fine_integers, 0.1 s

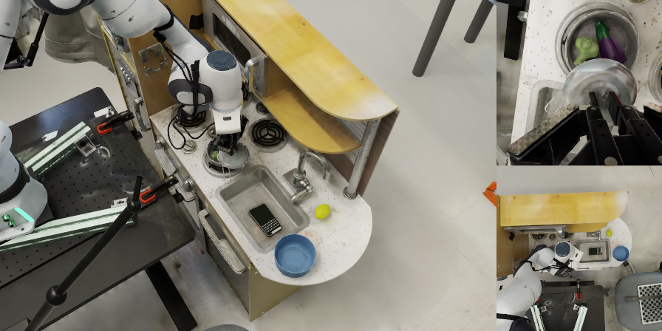R 569 -64 171, 2 -6 -100, 95 33 0, 18. Camera 191 -794 1363, 28 46 -84, 86 -51 0
56866,-6389,17148,17944,25165,-509,1795

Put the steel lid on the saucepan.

55963,-5504,18047,18348,24994,-406,0
